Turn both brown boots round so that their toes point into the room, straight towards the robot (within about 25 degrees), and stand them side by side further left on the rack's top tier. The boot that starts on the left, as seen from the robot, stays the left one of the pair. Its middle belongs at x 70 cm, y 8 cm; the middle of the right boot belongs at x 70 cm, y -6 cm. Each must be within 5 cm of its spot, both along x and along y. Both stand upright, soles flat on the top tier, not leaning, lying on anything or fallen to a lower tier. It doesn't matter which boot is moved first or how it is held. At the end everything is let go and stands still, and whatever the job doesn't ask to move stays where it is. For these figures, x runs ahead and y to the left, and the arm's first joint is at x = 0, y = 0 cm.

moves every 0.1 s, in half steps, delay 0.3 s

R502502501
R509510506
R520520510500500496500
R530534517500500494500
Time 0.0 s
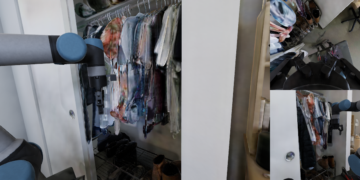C511 R456551390501600500521499402085

R537546521499500491500
R543558526499500493500
R547568528497500490500
R551576529500500489500
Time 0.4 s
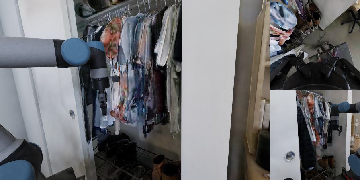C511 R460555392505600500520499402085

R548584530501500487500
R547590532501500487500
R543596533500500485500
R537598530500500485500
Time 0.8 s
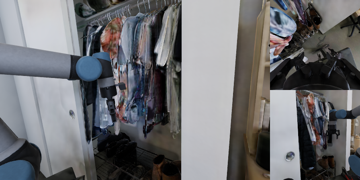C511 R470566398512599500520498402085

R531600525500500483500
R525600523500500483500
R518598518500502483500
R509596515502502484500
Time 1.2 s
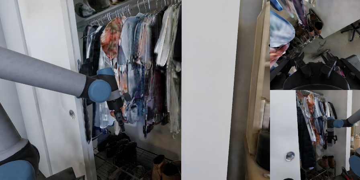C511 R478582404522598501520497402085

R501592507502502484500
R494586504502500484500
R489578500502502484500
R483570495503502486500
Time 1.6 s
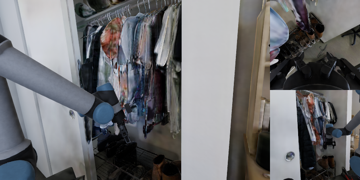C511 R482598407533594503519496402085

R480564490503502486500
R477554486503502486500
R474548485503502486500
R473538482505502489500
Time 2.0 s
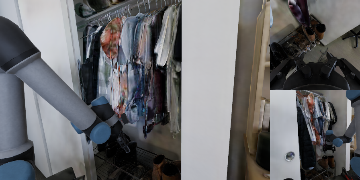C511 R481611408543590505517497402085

R473534482504502491500
R477526482504502491500
R478522485503502493500
R480516485502500494500
